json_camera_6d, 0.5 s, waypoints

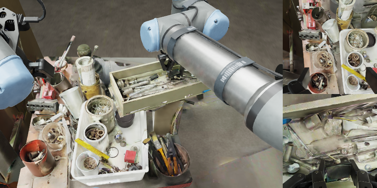R 125 -74 895, 0 69 72, -98 15 -14, 41. L -290 -40 644, -1 27 96, 100 1 1, 87. Camera 854, 1 -69 -72
{"right": {"position": [0.125, -0.074, 0.895], "rotation": [0.206, 0.706, -0.677, -0.978, 0.147, -0.145], "gripper": 0.041}, "left": {"position": [-0.290, -0.040, 0.644], "rotation": [0.004, -0.964, 0.266, 1.000, 0.006, 0.006], "gripper": 0.087}}

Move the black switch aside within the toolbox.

{"right": {"position": [0.129, -0.072, 0.900], "rotation": [0.203, 0.708, -0.676, -0.979, 0.144, -0.144], "gripper": 0.054}, "left": {"position": [-0.290, -0.040, 0.644], "rotation": [0.004, -0.964, 0.266, 1.000, 0.006, 0.006], "gripper": 0.088}}
